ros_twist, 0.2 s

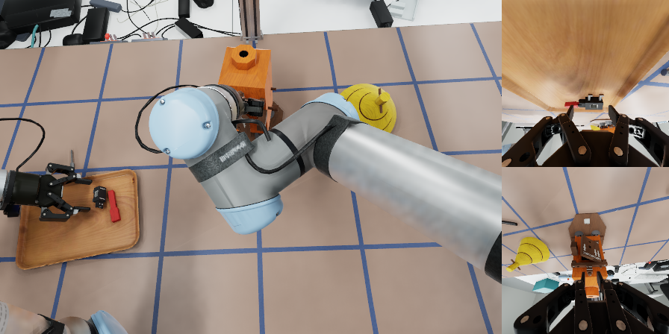R 562 32 265, 64 -12 -76, 20 98 1, 27. L 459 431 41, 9 -72 -69, 99 12 0, 73. Camera 166 -19 798, 42 4 -91, -3 -100 -5

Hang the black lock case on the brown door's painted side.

right_twist: {linear: {x: 0.000, y: 0.000, z: 0.000}, angular: {x: 0.00, y: 0.00, z: 0.00}}
right_gripper: {position: 0.027}
left_twist: {linear: {x: 0.004, y: -0.040, z: -0.038}, angular: {x: 0.00, y: 0.00, z: 0.00}}
left_gripper: {position: 0.073}
